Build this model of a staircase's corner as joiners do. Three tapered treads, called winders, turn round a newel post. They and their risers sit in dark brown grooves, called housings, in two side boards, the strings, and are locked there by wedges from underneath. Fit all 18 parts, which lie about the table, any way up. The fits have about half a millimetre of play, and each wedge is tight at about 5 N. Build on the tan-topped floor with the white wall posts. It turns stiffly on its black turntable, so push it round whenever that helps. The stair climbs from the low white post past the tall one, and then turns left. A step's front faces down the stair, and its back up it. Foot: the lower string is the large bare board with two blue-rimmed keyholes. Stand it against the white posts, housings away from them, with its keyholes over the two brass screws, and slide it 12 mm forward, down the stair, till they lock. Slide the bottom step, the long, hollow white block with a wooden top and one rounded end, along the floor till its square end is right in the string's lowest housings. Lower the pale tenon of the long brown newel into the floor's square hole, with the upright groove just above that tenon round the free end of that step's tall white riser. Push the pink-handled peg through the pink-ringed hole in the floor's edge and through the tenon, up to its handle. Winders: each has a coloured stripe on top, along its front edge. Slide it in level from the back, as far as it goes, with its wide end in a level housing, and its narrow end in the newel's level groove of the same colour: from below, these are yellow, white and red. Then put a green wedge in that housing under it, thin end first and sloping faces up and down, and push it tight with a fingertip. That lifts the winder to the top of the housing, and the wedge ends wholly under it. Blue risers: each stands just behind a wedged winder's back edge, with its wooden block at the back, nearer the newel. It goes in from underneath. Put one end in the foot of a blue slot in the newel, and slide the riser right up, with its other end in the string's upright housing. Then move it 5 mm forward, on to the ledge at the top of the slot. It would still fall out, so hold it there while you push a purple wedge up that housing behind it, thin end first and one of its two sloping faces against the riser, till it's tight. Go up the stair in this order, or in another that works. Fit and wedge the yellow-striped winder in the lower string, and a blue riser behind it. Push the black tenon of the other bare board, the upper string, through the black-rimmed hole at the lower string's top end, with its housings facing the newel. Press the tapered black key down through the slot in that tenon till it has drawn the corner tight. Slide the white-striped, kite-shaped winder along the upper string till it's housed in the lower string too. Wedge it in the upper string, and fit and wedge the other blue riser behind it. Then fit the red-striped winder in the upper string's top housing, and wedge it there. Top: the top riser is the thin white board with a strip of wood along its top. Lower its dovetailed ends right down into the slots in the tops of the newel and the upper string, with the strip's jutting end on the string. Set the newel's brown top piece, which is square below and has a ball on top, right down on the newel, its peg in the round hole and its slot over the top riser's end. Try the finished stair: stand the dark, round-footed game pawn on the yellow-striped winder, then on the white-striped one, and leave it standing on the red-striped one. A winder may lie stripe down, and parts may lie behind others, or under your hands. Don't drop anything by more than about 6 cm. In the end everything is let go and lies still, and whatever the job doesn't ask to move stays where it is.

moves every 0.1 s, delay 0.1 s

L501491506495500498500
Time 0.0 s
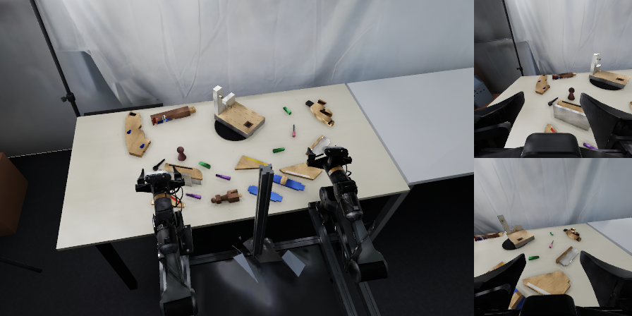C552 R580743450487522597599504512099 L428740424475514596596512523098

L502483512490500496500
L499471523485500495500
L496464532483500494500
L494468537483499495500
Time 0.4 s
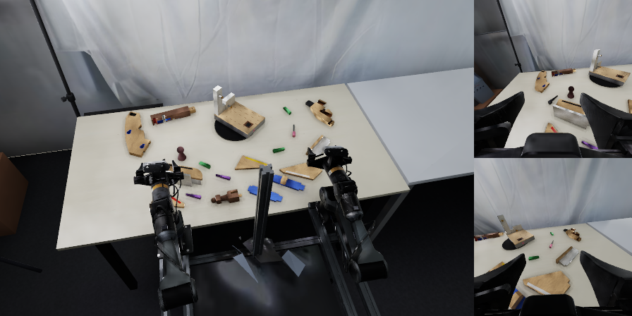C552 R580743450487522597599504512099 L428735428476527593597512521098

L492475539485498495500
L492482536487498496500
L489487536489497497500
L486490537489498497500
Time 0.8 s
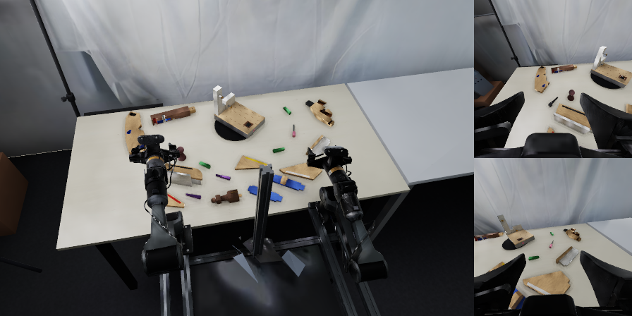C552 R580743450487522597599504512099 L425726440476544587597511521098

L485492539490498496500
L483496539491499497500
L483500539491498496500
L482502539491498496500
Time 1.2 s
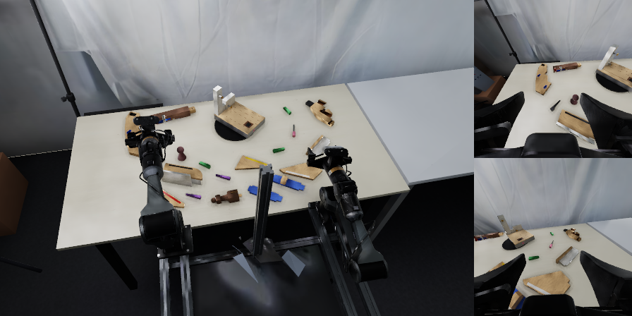C552 R580743450487522597599504512099 L418724454476555580597512521098

L481506538492498496500
L480510538492498496500
L480510537493499496500
L480513536493499496500
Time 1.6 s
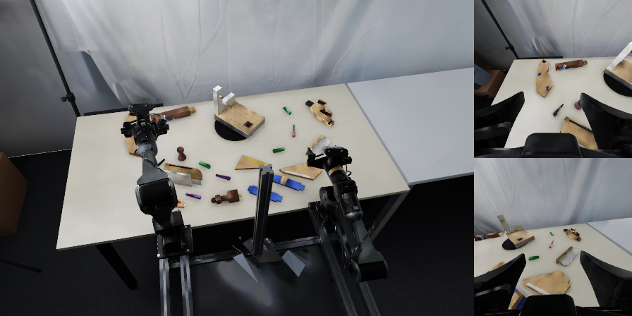C552 R580743450487522597599504512099 L411728467476564573597511523098

L480516534493499496500
L480517533494499496500
L480520532494498496500
L480522531494499496500
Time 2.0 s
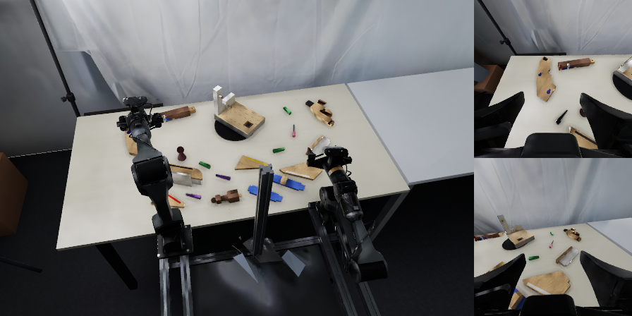C552 R580743450487522597599504512099 L405734476477570567597509523098

L481523530494499496500
L481526528494499495500
L481527526495499495500
L481528525495499495500
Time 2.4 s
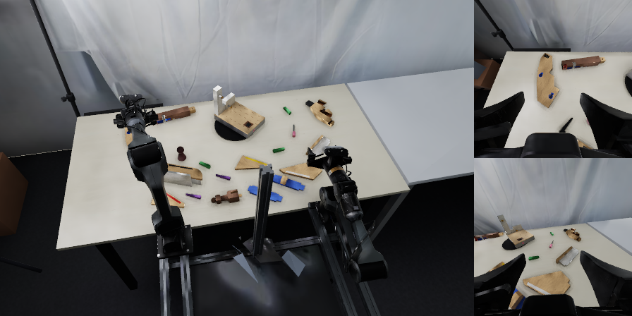C552 R580743450487522597599504512099 L397744487479577561597507524098

L481530523495499496500
L482531522495499496500
L483531521495499496500
L483532519495499495500
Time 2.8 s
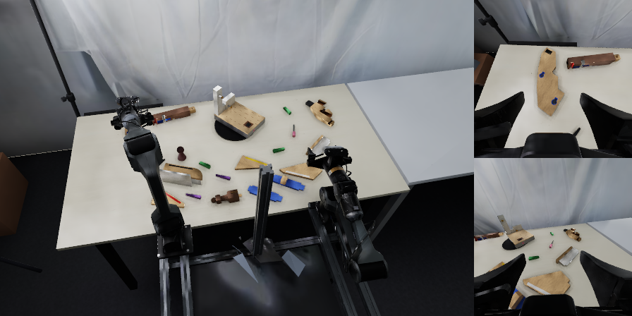C552 R580743450487522597599504512099 L390755494481581555597506524098

L483534518496499495500
L484534516496499495500
L490522511498499496500
L493519510498500497500
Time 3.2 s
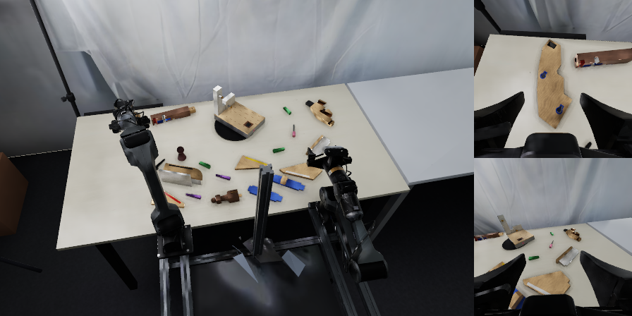C552 R580743450487522597599504512099 L385766498484584551597503525098

L494517510
L494518511499500498500
L495517509499499497500
L495513509
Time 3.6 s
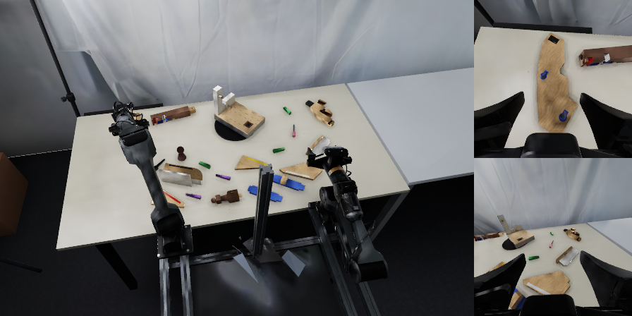C552 R580743450487522597599504512099 L382773500486586549597502525098

L498507506
L499505506
L499504507
L499505508
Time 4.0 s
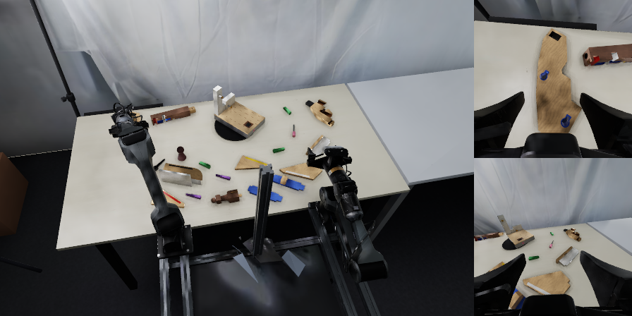C552 R580743450487522597599504512099 L381776501486587548597501525098

L499505508
L499505508
L499504509
L499501508
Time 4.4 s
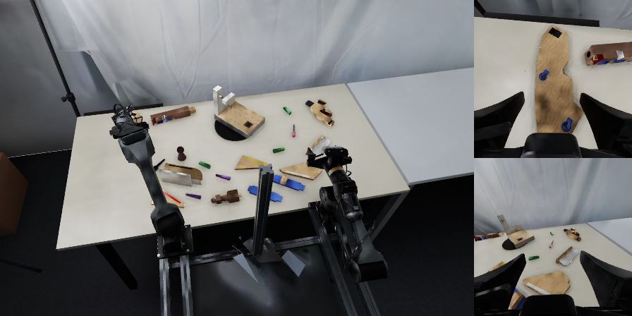C552 R580743450487522597599504512099 L381779502487587547597501525098

L499498507
L499496506
L499496506
L500496506
L500496506
L500496506
L499497506
L499496506
L500496506
L500497506
L500497506
L499496505
L499496505
L500497506
L500497506
L500496506
L500496505
L500496505
L500497505
L500497505
L500496505
L500497505
L500497505
L500497505
L499503509
L499509513501499499500
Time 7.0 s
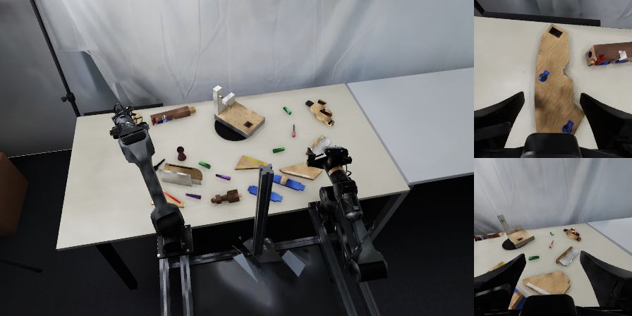C552 R580743450487522597599504512099 L381780503487587547597501525098

L498513514
L500514512
L502512510
L502508510
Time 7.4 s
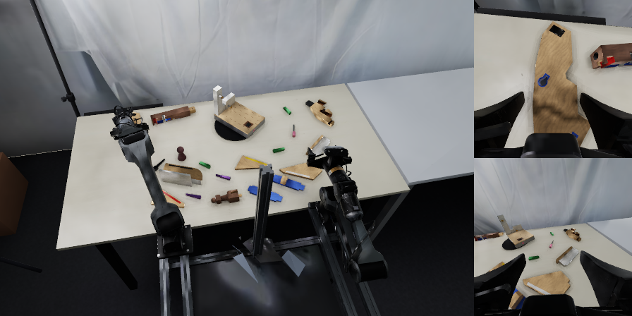C552 R580743450487522597599504512099 L380785506487587547597500526098

L501505510
L501504509
L501505508
L501506508
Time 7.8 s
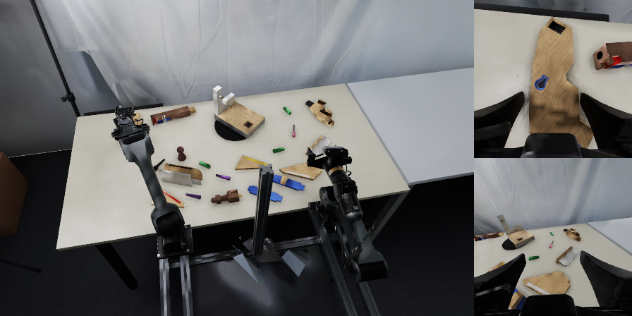C552 R580743450487522597599504512099 L379788507487587547597500526098

L501505507
L502501506
L502499505
L502497505
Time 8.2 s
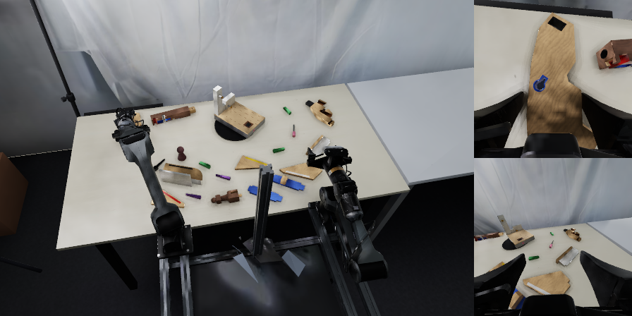C552 R580743450487522597599504512099 L379790508487587547597500526098

L502497505
L502498505
L502498505
L502498505
L502498505
L502498505
L501498504
L501498502
hold
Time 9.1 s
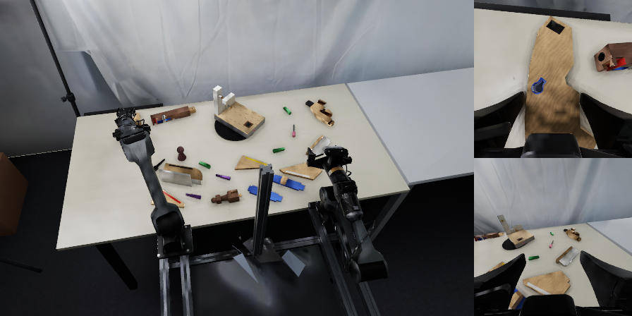C552 R580743450487522597599504512099 L380789509487587548597500526098

hold
hold
L500500500500501499474
L500500500500501500474
L500500500500501500487
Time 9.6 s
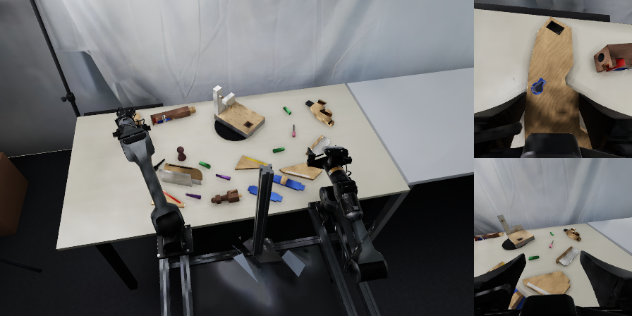C552 R580743450487522597599504512099 L380789509487587548597500526085

L500500499500500500488
L499500499500500500488
hold
R498487504497500499500 L499483502502501500490
R497475507494500498500 L499466505504501501490
R493460518492500497500 L511453502504503500490
R492453527490498497500 L522442501506506499490
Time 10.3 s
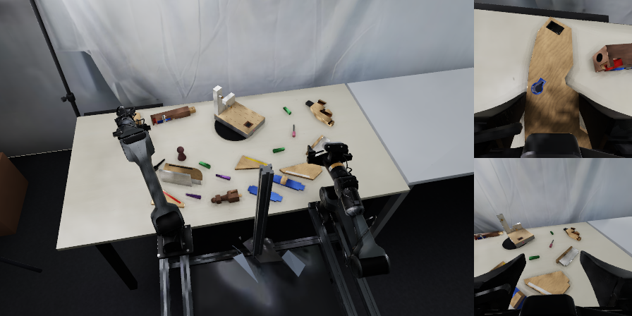C552 R579737452487528595599503512099 L381786509488587548597499525085

R494467521493499498500 L519453501505505499490
R497483512497499499500 L514472501503504499490
R499497504 L507488499
L503494497
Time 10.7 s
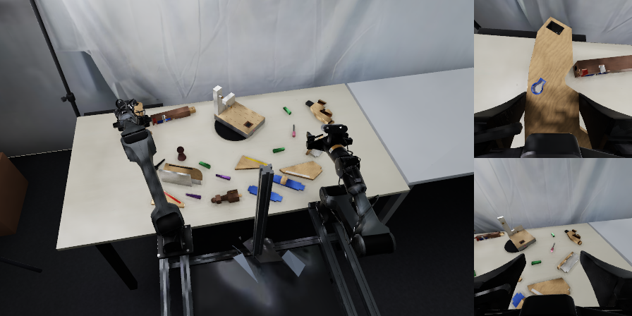C552 R578729457487534593599503513099 L385775510490585552598498521085

L502494498
R500498501 L501493499
R500498501 L501492499
R500498500 L501492499
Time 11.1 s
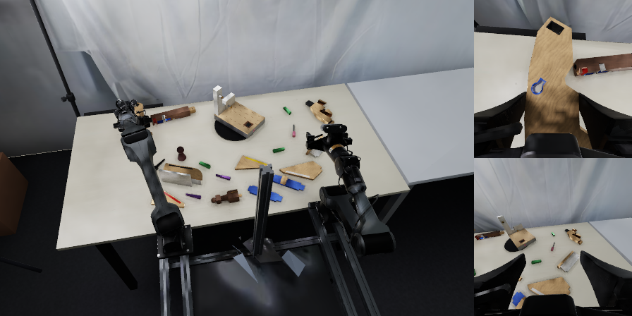C552 R578730458486534593599503514099 L385776510491585552598498521085

L501492499
R500498500 L501492499
R501498501 L501492499
R501497501 L501493500
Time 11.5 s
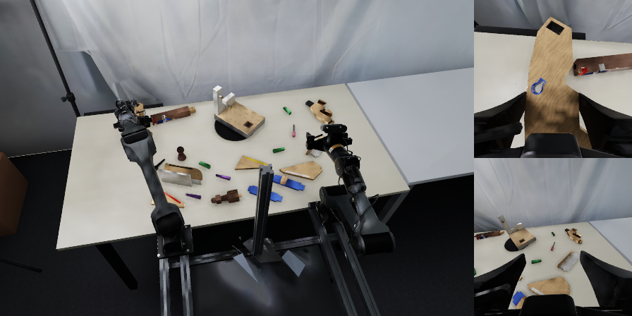C552 R578730457486534593599503514099 L385775510491585552598498521085

R500498501 L500493500
L500493500
L500493500
L500493500
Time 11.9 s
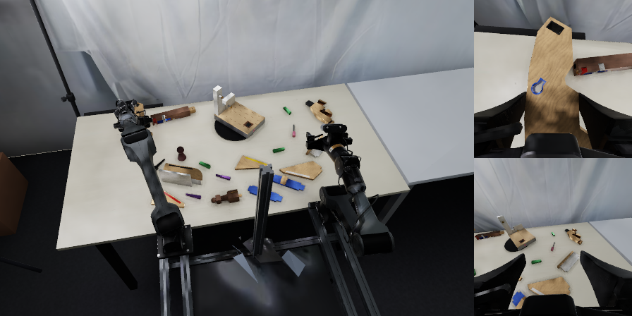C552 R578729457486534593599502514099 L385776510491585552598497521085

L500493500
L500493500
L499494500
L499497499
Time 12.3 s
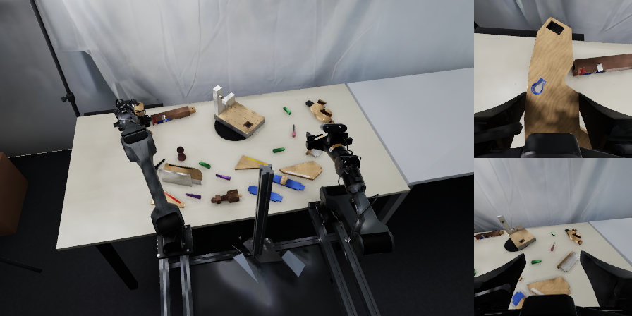C552 R578729458486534593599502514099 L386774510491585552598497521085

hold
hold
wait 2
R496492512497500499460 L511493500502502499490
R492486525494500497460 L523487501503505498490
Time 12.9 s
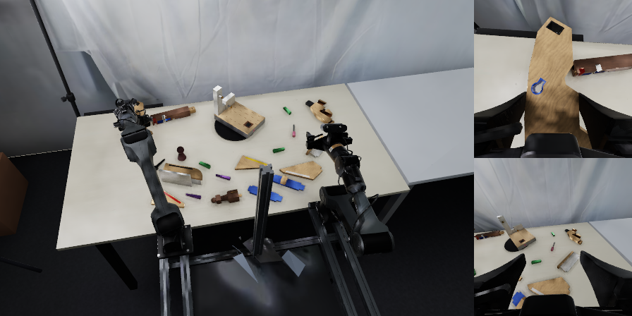C552 R578729459487536592599502513084 L386774509492585552598497520085

R492485525494500498460 L524486502503506498490
R489484525495500500472 L530482503504507498490
R487484525494498502485 L535480502504508497490
R484484527493497503500 L540479500505509496490
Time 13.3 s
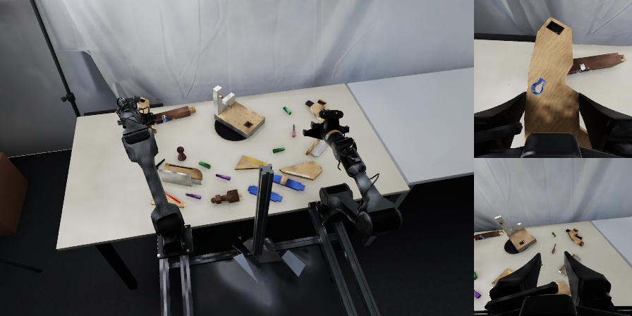C552 R574723468486542590599503514037 L395768509498583556599493513085

R488490517495497502500 L529486501503507497490
R482494512494496505500 L530486499503507497490
R476496510492494507500 L533485497503508497490
R468495512491492509500 L539482495504510496490
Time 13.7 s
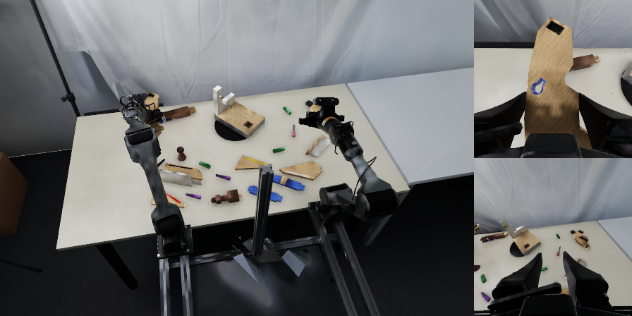C552 R569719474480547586598509517037 L405762509506580559599489505085

R476497507493494507500 L530486498503507497490
R473497506493494507500 L530486497504507497490
R468497506492492508500 L533485494504508496490
R462496508491491509500 L539482492505509496490
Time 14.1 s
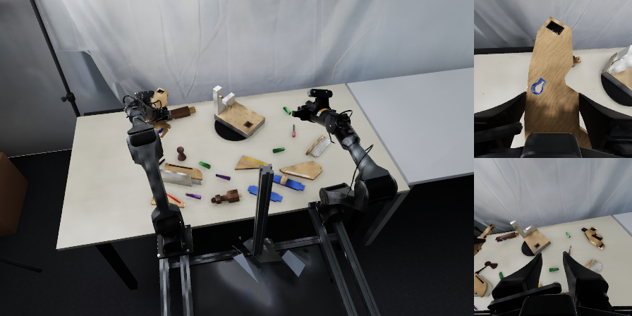C552 R560717478470551581595520523037 L415756507514577562599486496085

R472497505493493507500 L529486496504507497490
R471498504493493507500 L530486495504507497490
R467498504492492508500 L532485492504508496490
R460495505491491509500 L539483489504509496490
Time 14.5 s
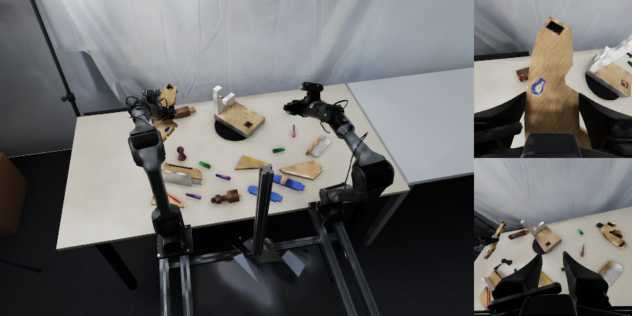C552 R550716482459554573591531528037 L424751505521573565598483487085

R471497502493493506500 L530487492503507497490
R469497501493492506500 L531486491504507496490
R465497501493491508500 L532485488504508496490
R458496502491490509500 L538482486505509495490
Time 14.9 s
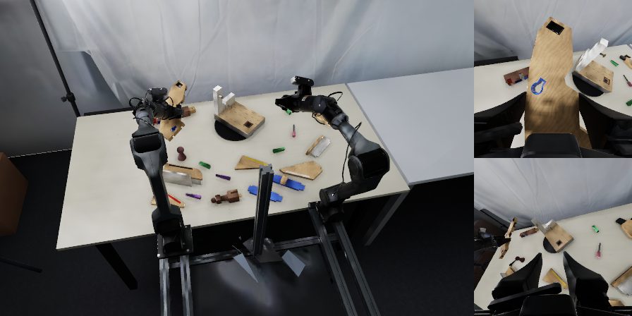C552 R539715484449556566586541532037 L434745502528569567596481479085

R469498499493492507500 L529487490504507496490
R468498498493492506500 L530487489504507496490
R463497497493490507500 L532485486505508496490
R457496498492489509500 L537482483506509496490
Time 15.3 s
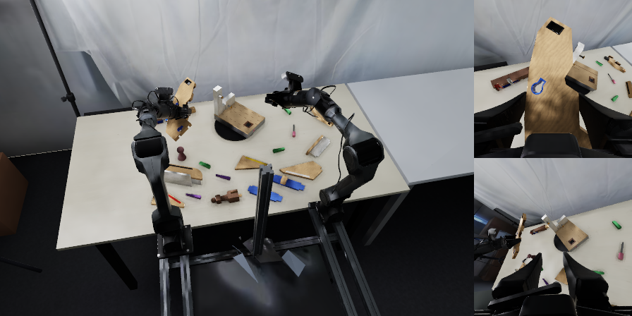C552 R528714486439555557579550535037 L443740498535564569593480471085

R468497496494492506500 L528486488504507496490
R468497495493491507500 L528486486505507496490
R463496494492490507500 L530485483505508496490
R456495493491489509500 L536482479507509496490
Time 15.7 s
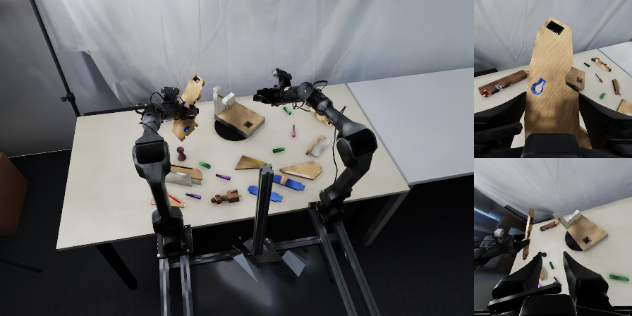C552 R517713487430553547571560538037 L452734493542558570590479463085

R469497493494492506500 L527486486505507496490
R468497491494491507500 L526486485505507496490
R464496491493490507500 L528485482506508496490
R457495490492488509500 L534482476507509495490
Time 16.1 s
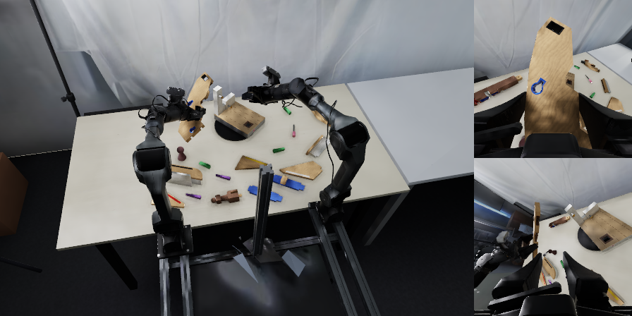C552 R507712486423551539564567539037 L458729489547552571588480456085

R469497490494491506500 L526487483505507496490
R472498489494491506500 L522489485505506496490
R473497490495492505500 L518491487504506496490
R472497490495492505500 L518492487504506497490
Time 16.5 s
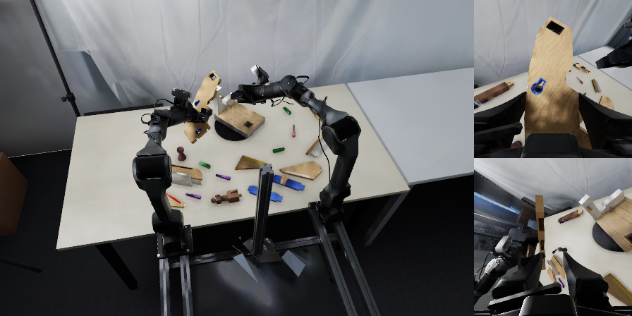C552 R495711486416546527554575538037 L466723482554544572584481449085

R475498489496493505500 L517492488503505497490
R479498490496494504500 L516493489502505497490
R483499491497495503500 L512496493501504497490
R486500492498496502500 L508499496500503498490
